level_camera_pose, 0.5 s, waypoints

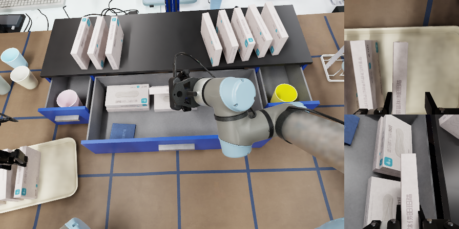R -27 660 392, -51 72 47, -3 -56 83, 21. L -527 678 144, 1 100 0, 98 -1 20, 44. Camera 808, -5 91 41, 100 5 0
R493665348449572547497444583021 L368670286501600500598499520044

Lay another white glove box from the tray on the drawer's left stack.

R493667350448571548497443582010 L367670284501600500598499519044
